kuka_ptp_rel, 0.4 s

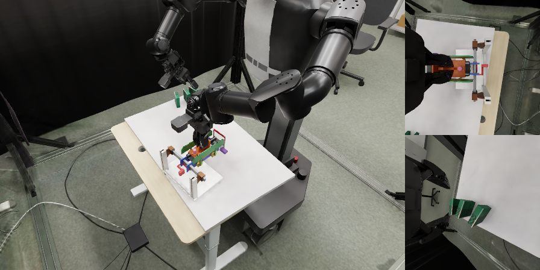R joints -53 -71 88 -88 -108 78 -25, 128 -454 99, -48 -8 -87, 23 -97 -4, 84. L joints -78 24 -108 -97 159 -1 68, 373 11 152, 3 0 -100, 16 -99 0, 8. Camera 788 645 964, -40 -59 -70, -83 56 0

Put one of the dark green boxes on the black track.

R: PTP_REL {A1 0.52, A2 0.18, A3 1.02, A4 2.06, A5 -0.18, A6 -1.10, A7 0.02}
R: GRIP(83.7)
L: GRIP(0.0)
